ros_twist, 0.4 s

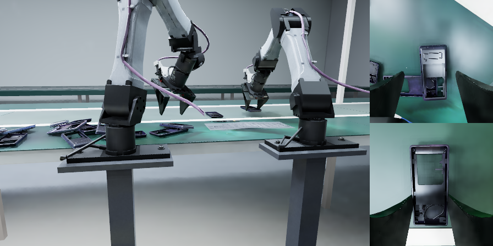R 548 -321 37, 64 0 -76, 0 -100 0, 54. L 316 85 66, 41 34 -85, 52 -85 -9, 86. Camera -536 176 192, 97 -16 -20, -16 -99 0

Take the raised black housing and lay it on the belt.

right_twist: {linear: {x: 0.000, y: 0.001, z: 0.001}, angular: {x: 0.00, y: -0.01, z: -0.02}}
right_gripper: {position: 0.014}
left_twist: {linear: {x: 0.000, y: 0.001, z: -0.001}, angular: {x: -0.01, y: -0.01, z: -0.01}}
left_gripper: {position: 0.086}
